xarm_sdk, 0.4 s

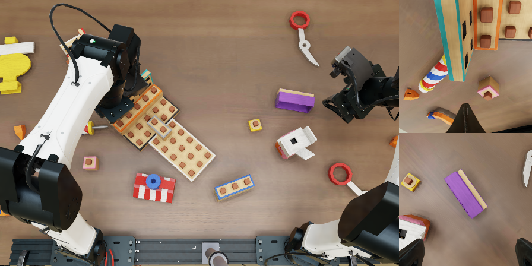R 344 -323 197, 38 34 -86, 70 -71 3, 77. L 314 212 153, -3 30 -95, -71 -68 -19, 0. Camera 32 -2 896, 29 -1 -96, 0 -100 1
right.set_servo_cartesian([344.3, -322.8, 197.3, 177.8, -30.6, 45.6])
right.set_gripper_position(684)
left.set_servo_cartesian([313.6, 211.9, 152.7, -168.7, 13.7, -43.3])
left.set_gripper_position(0)

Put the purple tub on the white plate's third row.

right.set_servo_cartesian([360.6, -336.0, 137.0, 179.3, -30.2, 66.7])
right.set_gripper_position(678)
left.set_servo_cartesian([309.5, 214.7, 160.9, -167.9, 14.1, -43.5])
